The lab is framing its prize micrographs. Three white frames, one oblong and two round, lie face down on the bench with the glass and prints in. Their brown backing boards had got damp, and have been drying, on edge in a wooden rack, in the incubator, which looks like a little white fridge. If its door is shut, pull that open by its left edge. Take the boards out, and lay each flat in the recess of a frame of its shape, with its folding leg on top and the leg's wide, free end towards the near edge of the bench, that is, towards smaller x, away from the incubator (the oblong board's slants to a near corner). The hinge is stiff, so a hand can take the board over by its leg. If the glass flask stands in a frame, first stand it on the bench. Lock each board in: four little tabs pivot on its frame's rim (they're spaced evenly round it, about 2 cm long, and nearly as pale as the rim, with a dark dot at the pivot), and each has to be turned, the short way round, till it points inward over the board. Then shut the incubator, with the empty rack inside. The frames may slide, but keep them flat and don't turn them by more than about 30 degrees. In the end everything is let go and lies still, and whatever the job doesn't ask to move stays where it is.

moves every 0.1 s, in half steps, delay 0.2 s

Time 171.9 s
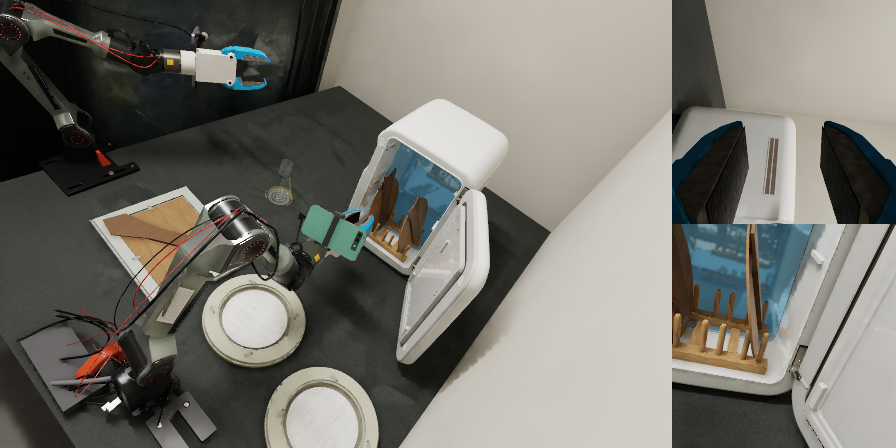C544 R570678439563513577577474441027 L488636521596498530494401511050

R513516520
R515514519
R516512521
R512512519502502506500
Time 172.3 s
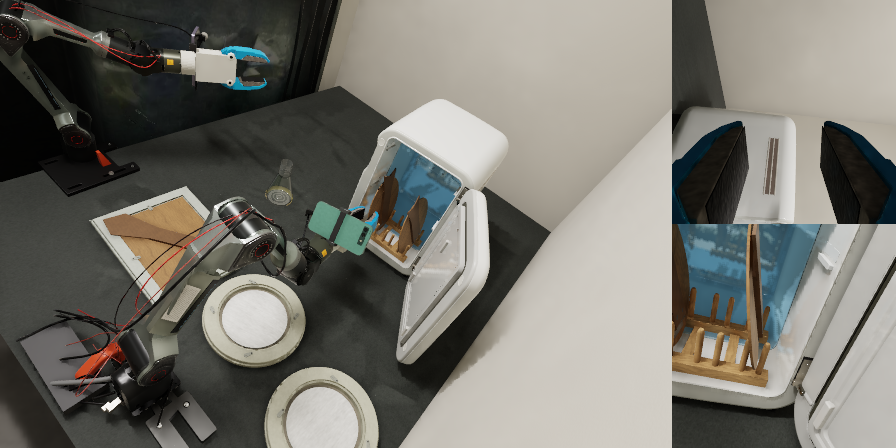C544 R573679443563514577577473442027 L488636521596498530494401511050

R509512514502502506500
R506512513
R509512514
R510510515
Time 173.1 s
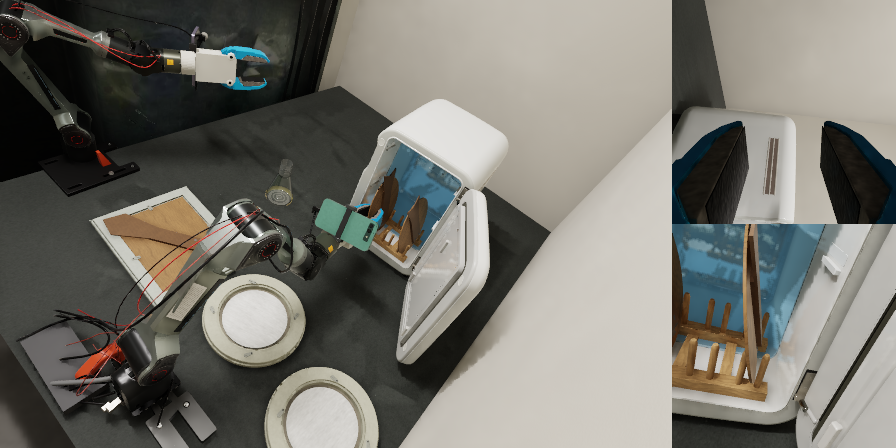C544 R578680448563513577577473442027 L488636521596498530494401511050

R498508501
R498508501
R498508501
R498504501
hold
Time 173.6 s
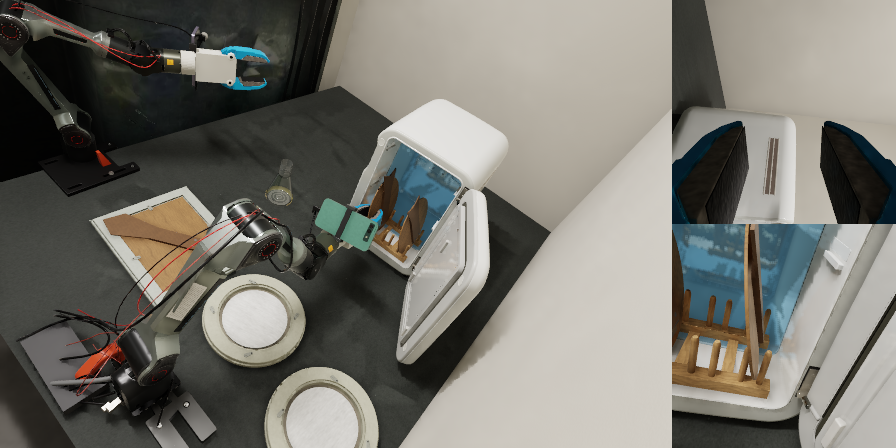C544 R578681448563514576577474441027 L488636521596498530494401511050

hold
hold
R500498500500500500473 L503508472499508498500
R500496500500500500473 L507514444498516494500
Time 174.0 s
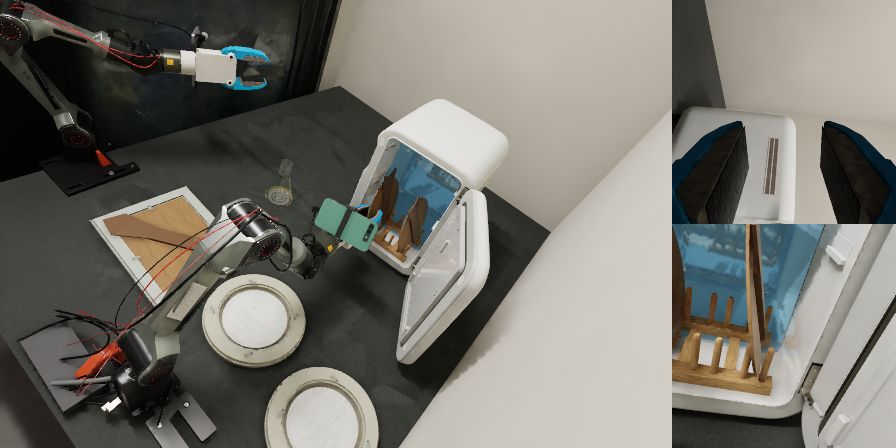C544 R577682448563515576577475441027 L488636521596498530494401511050

R500496500499500498487 L505522421496524493500
L503524408493530493500
L500522403491532494500
R500496500 L499512427494524494500
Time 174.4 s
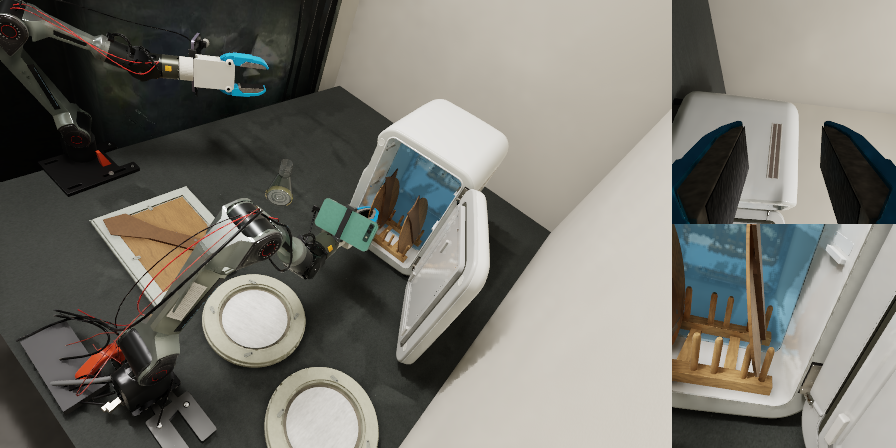C544 R577682448563515576577475441003 L488639514597497522494401513050

R500490500 L496514427494524494500
R498482501 L493518422492524495500
R498476501 L490524409491530496500
R498476501 L491518430492522498500
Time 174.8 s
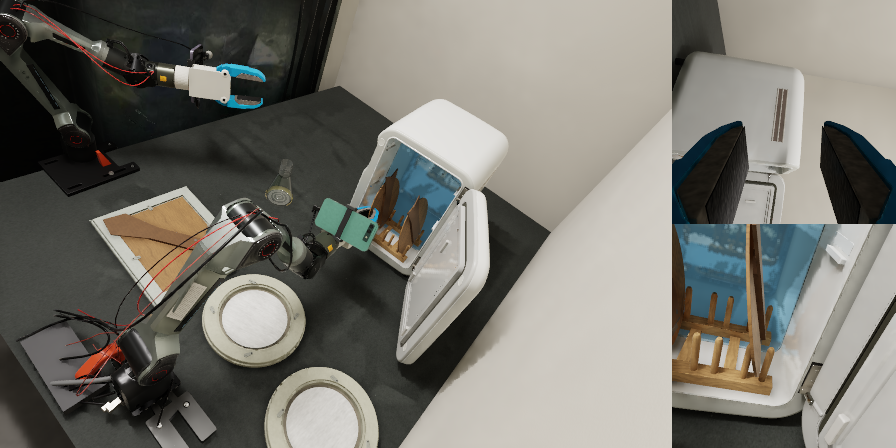C544 R577682448563516576577475441003 L488643502599495509494402517050

R498468501 L488518429491524501500
R498456504 L484522422491526501500
R498446504 L481528410489530502500
R496450505505498497499 L485522431491522501500
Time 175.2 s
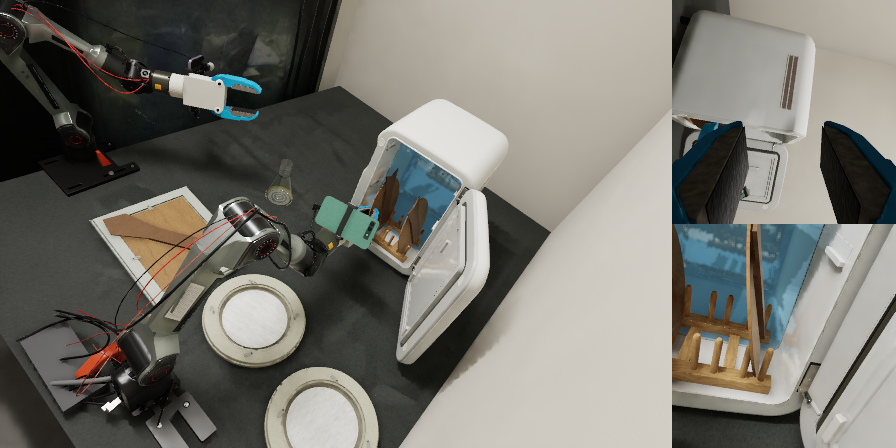C544 R577682448563518575577475441003 L487646492600495499496402521050

R496448505506498494499 L481524432490522504500
R493446504506498494499 L476526428489524505500
R492444503504498495499 L470532415487528506500
R493450504504498495499 L476526432490522504500
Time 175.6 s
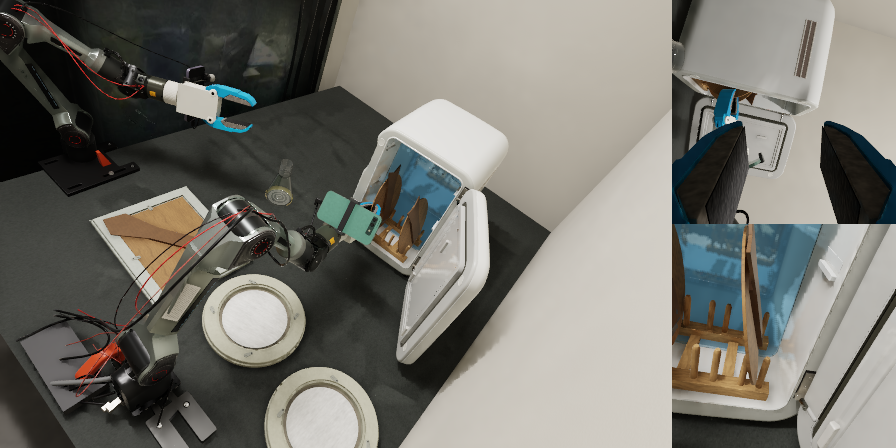C544 R577677448564518575577476441003 L485650480599496485501404527050

R489452498504498495499 L473526434489524505500
R485454491504498495499 L468526430487524506500
R480456487502498496499 L463534419485528510500
R482466490 L473526442490520506500
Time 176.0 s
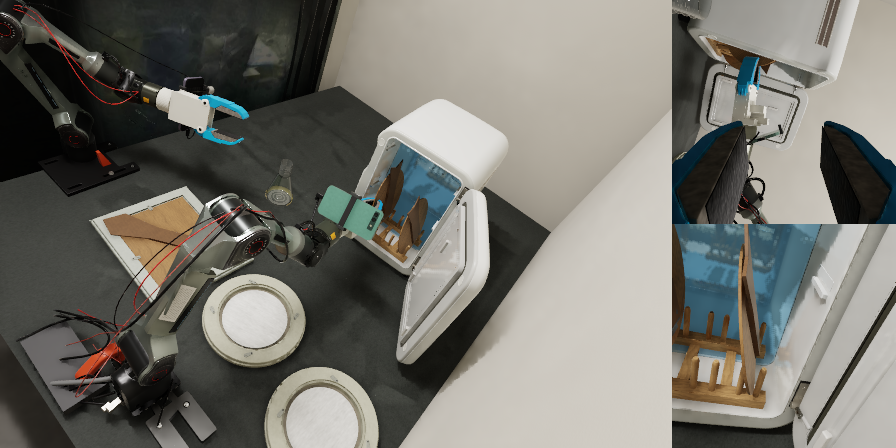C544 R577672448564517575577476440003 L481654469596498472507405532050

R470474472 L468526442490522506500
R456478450 L462528436489524509500
R463480460 L471524450491518508500
R464474454503498493499 L481518470494510506500
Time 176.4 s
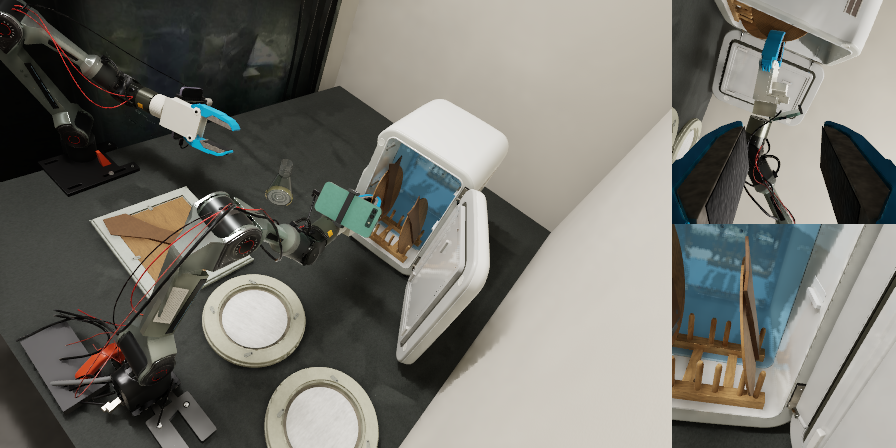C544 R573669444564518575577476441003 L476658459592500461514408535050

R460470445505498492499 L491508486497504502500
R461470442506498494499 L495502492
R456474438506498494499 L494502494
R452474436506498494499 L494502494
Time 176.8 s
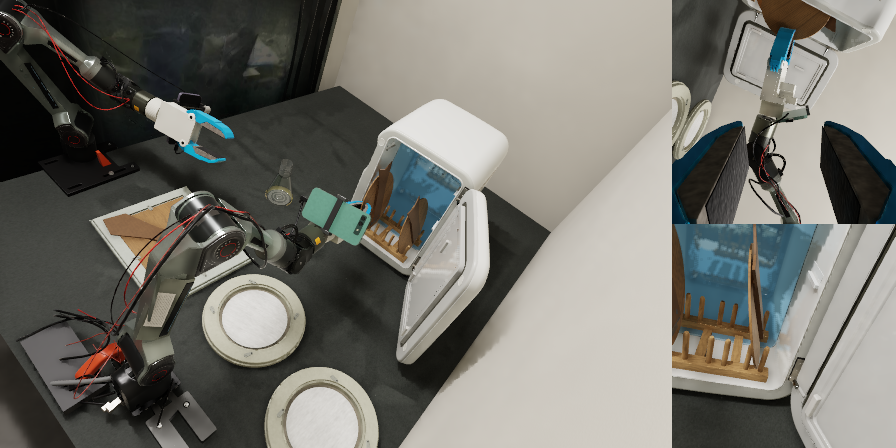C544 R566669436563519575577476441003 L474660455590501456519409537050

R453474440506498494499 L496500498
R451474441505498492499 L499500498
R447474439502498492499
R457476451502498492499
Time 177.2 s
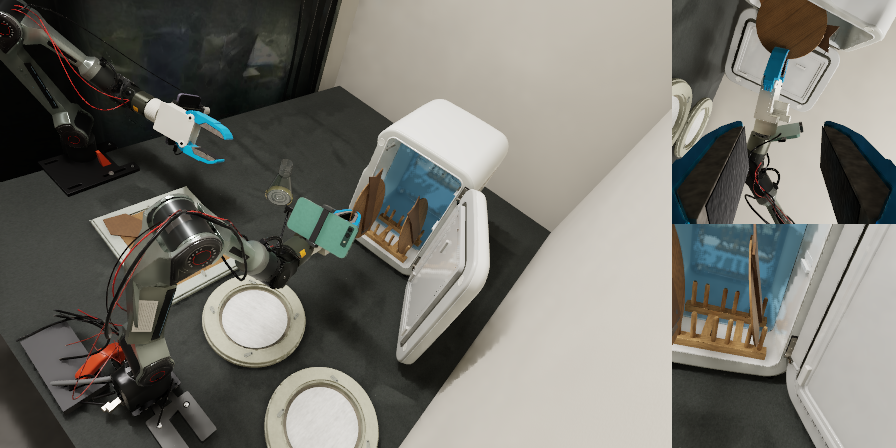C544 R558669426563519575577476442003 L473661454590501456520409537050

R459474465495498484499
R458472475488500477499
R456470487477500467499
R457474496469500465499
